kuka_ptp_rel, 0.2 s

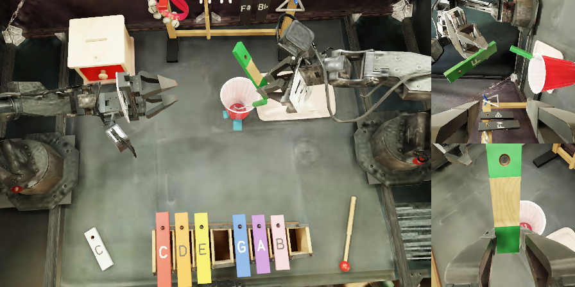R joints -15 -27 40 -4 25 20, 102 -108 236, 23 74 -63, 87 -45 -20, 27. L joints 28 -16 62 34 -44 63, 110 90 212, 9 -99 -13, -8 12 -99, 53. Camera -201 6 854, 28 0 -96, -6 -100 -1

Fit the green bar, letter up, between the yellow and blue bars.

R: PTP_REL {A1 1.37, A2 1.18, A3 1.66, A4 -1.04, A5 -7.15, A6 8.69}
R: GRIP(0.0)
L: PTP_REL {A1 -0.21, A2 2.20, A3 -0.90, A4 0.39, A5 -6.23, A6 3.50}
L: GRIP(54.4)
